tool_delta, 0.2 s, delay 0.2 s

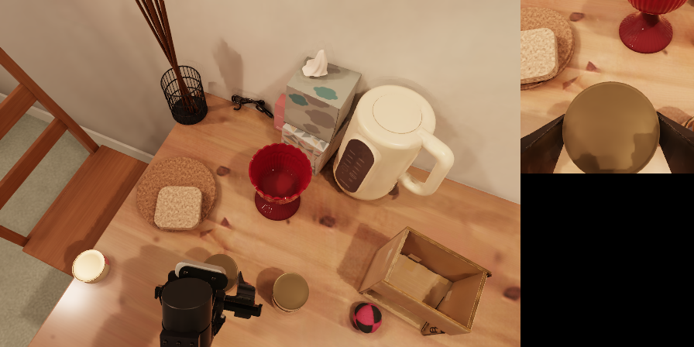R -77 635 121, 13 71 69, 98 0 -19, 67. Camera 784, -1 89 45, 100 1 0

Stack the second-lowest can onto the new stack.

R501620503482499518486
